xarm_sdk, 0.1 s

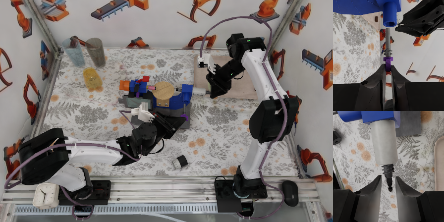R 335 -195 203, -4 57 -82, 96 -22 -20, 21. L 217 -66 201, 79 -59 -15, -1 -26 97, 8. Camera -172 7 954, 49 -2 -87, -1 -100 2
right.set_servo_cartesian([334.9, -194.6, 203.2, -166.6, -32.5, 69.8])
right.set_gripper_position(191)
left.set_servo_cartesian([217.1, -65.9, 201.1, 98.7, -12.2, 51.5])
left.set_gripper_position(69)

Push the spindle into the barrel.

right.set_gripper_position(190)
left.set_servo_cartesian([221.6, -70.0, 203.9, 98.1, -12.5, 50.9])
left.set_gripper_position(0)
